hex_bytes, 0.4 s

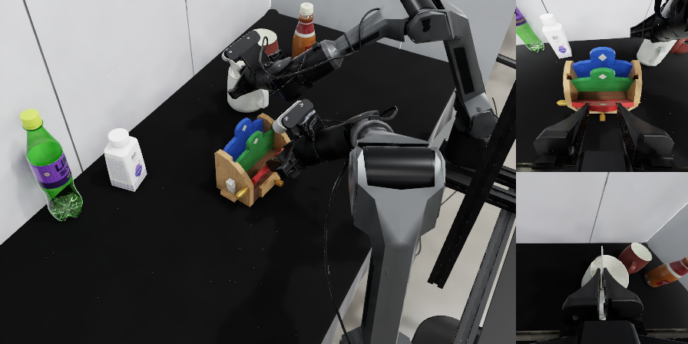R -31 675 967, -42 46 78, 74 -33 59, 2. L 45 694 713, -59 67 45, 61 0 79, 44. Camera 787, 0 72 70, 100 0 0

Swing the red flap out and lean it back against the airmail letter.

A2B8306B6800800800FFF800800800800800800933
